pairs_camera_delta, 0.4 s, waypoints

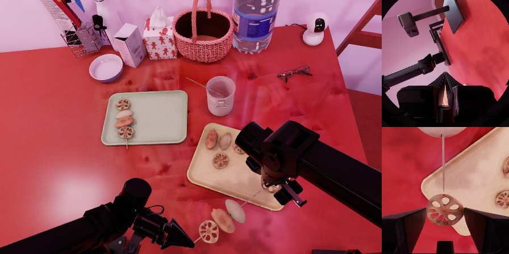R 199 138 637, 19 43 88, -55 -70 45, 54. L -1 285 618, 89 45 1, -6 10 99, 1. Camera 778, -9 -49 -87

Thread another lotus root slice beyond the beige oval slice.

R: position x=-1 y=+2 z=+0 rotation rx=-0.2 ry=+0.3 rz=+0.3 grip=-4 | L: position x=+0 y=+0 z=+0 rotation rx=+0.1 ry=+0.1 rz=+0.0 grip=-1
